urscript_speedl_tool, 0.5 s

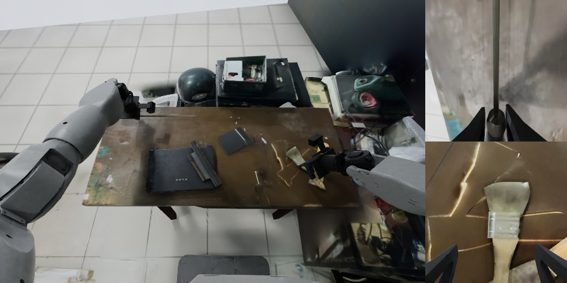R 362 738 324, -30 86 41, 84 4 54, 76. L -342 771 568, 2 98 20, -2 20 -98, 20. Base. Head 0 60. Camera 799, 0 87 49, 100 0 0

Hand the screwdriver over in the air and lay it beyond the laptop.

speedl(in_tool([-0.004, 0.004, 0.003, -0.03, -0.01, -0.01]), a=5) # right
rq_move(40) # right
speedl(in_tool([-0.013, 0.008, 0.015, -0.01, -0.01, -0.01]), a=5) # left
rq_move(255) # left
set_base([0.000, 0.000, 0.000])
set_head([0.00, 0.00])
